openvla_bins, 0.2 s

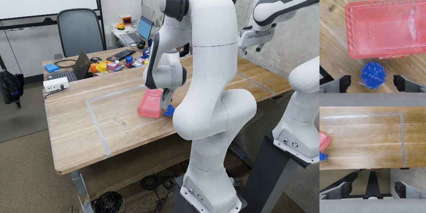R 452 -273 1066, 0 80 60, 89 -27 36, 78. L 44 -13 1119, -1 80 59, 29 -56 77, 78. Camera 727, 0 -80 -59

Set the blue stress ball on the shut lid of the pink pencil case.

128 128 128 128 128 128 255 128 133 131 128 128 128 255
